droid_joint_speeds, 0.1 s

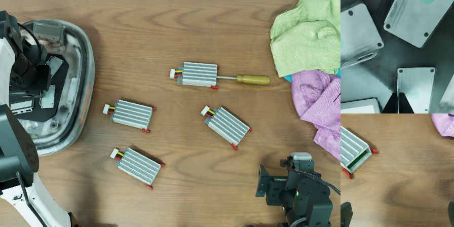R joints 4 0 11 -50 3 2, 174 -249 85, 77 -2 -63, -2 -100 1, 90. L joints 15 118 98 -72 1 16, 371 358 97, -3 -1 -100, 3 -100 1, 2. Camera 30 27 906, 33 -1 -94, 0 -100 1

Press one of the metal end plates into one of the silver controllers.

[0.00, 0.00, 0.00, 0.00, 0.00, 0.00, 0.00, 0.00, 0.01, 0.25, -0.22, 0.00, 0.00, 1.00]
